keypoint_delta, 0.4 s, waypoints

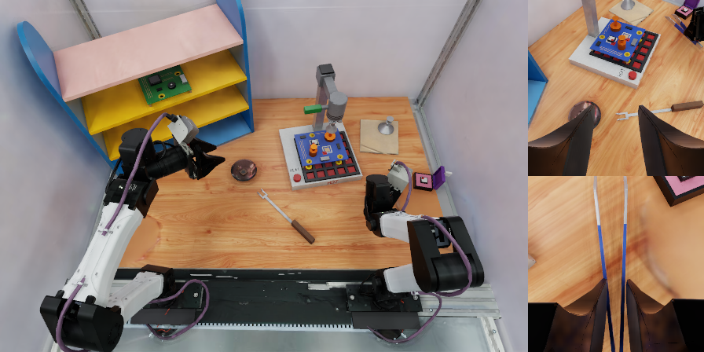R 354 921 486, 52 48 71, 81 0 -59, 19. L -146 647 467, 82 18 55, 56 -1 -83, 42. Camera 966, -3 85 52, 100 4 0

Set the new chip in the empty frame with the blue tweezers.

R493452551564506446535512432 L500500500503500496498501504
